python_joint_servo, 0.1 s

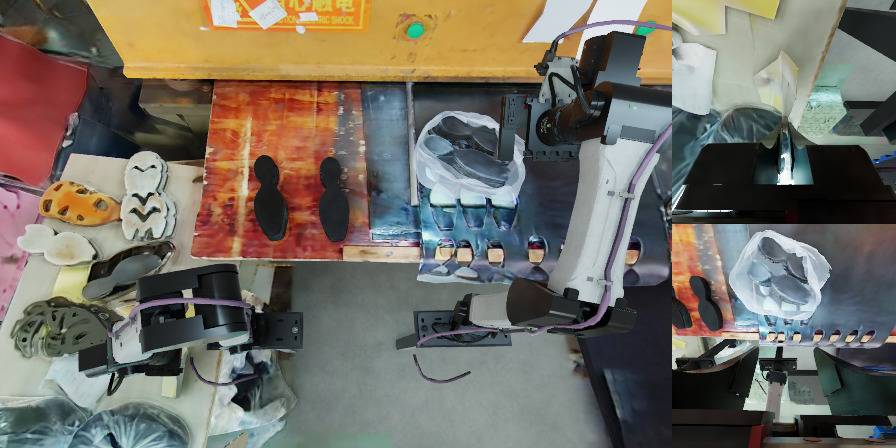R joints -12 85 110 -87 -6 -9, 270 -276 449, 47 0 -88, -2 -100 -1, 87. L joints 103 81 29 -36 1 105, -76 411 120, 0 3 -100, -2 -100 -3, 9. Camera -73 60 1051, 34 -1 -94, -1 -100 1
right.servo_j([-0.212, 1.481, 1.912, -1.527, -0.100, -0.161])
right.gripper.move(0.087)
left.servo_j([1.803, 1.417, 0.498, -0.620, 0.012, 1.827])
left.gripper.move(0.009)

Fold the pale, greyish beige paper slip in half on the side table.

left.servo_j([1.787, 1.414, 0.523, -0.688, 0.005, 1.838])
left.gripper.move(0.000)
